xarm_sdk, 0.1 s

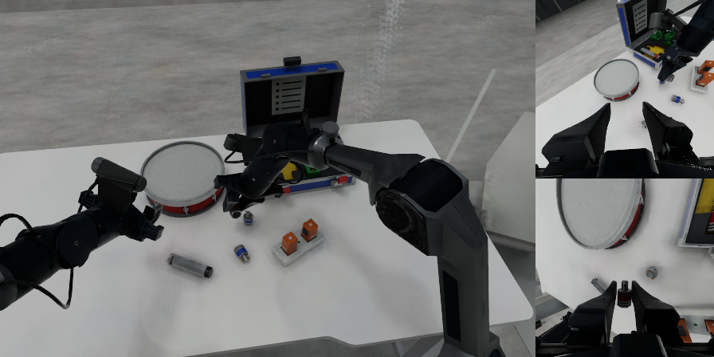R 363 25 93, 6 45 -89, 12 -89 -44, 21. L 311 187 182, 74 -28 -61, -47 -86 -17, 50. Camera -107 13 723, 65 -8 -76, -10 -99 2
right.set_servo_cartesian([363.3, 24.8, 92.8, -153.6, -6.0, 4.7])
right.set_gripper_position(181)
left.set_servo_cartesian([310.8, 186.6, 182.3, -163.9, -50.8, -41.3])
left.set_gripper_position(431)

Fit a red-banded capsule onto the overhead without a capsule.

right.set_servo_cartesian([368.6, 14.5, 104.2, -152.2, -3.5, -3.3])
right.set_gripper_position(0)
left.set_servo_cartesian([314.3, 153.9, 174.0, -155.6, -54.7, -52.6])
left.set_gripper_position(437)
